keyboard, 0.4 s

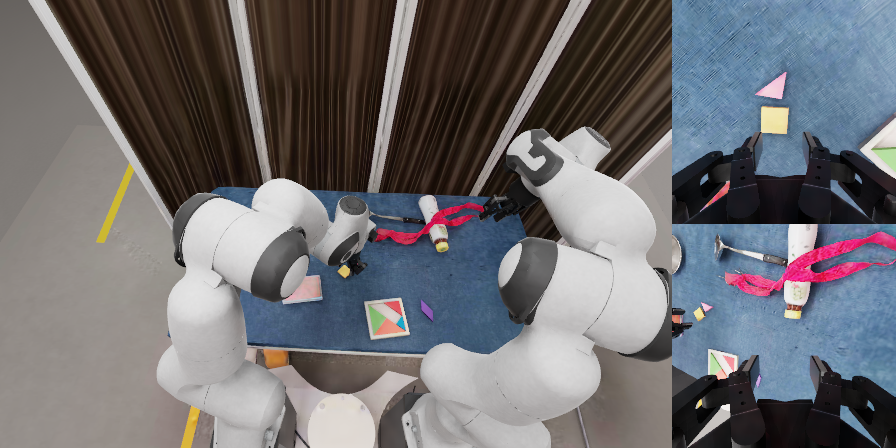R 462 842 601, -35 94 2, 92 33 22, 50. L 56 1045 541, 0 100 0, 76 0 -65, 41. Camera 1111, 2 83 56, 100 -2 0

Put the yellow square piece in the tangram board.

L> a8 f25 w8 e3
